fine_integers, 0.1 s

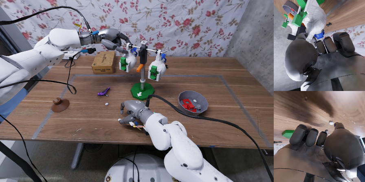R 414 105 37, 4 48 -88, -100 5 -2, 34, tips -42 -139 236, -40 -182 236, -13 -138 139, 5 -143 129, 24 -148 124. L 651 74 253, -27 -72 -64, 93 -36 0, 20, tips -54 153 223, -54 183 224, -25 148 130, -6 152 122, 13 163 111. Camera 111 24 538, 69 1 -73, 0 -100 -1
41367,10507,3655,-18886,19704,4634,3395,-4175,-13861,23607,-4021,-18183,23594,-1277,-13829,13925,506,-14337,12929,2419,-14842,12354,65147,7404,25350,20429,14094,-9508,2011,-5433,15290,22298,-5396,18279,22411,-2486,14776,12998,-578,15220,12229,1250,16275,11099

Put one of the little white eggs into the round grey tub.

41373,10515,3660,-18875,19721,4646,3662,-4165,-13891,23600,-4018,-18174,23592,-1281,-13836,13915,504,-14340,12925,2419,-14842,12353,65117,7337,25329,20346,14066,-9571,0,-5450,15267,22309,-5367,18209,22390,-2487,14777,12997,-577,15220,12230,1250,16276,11099
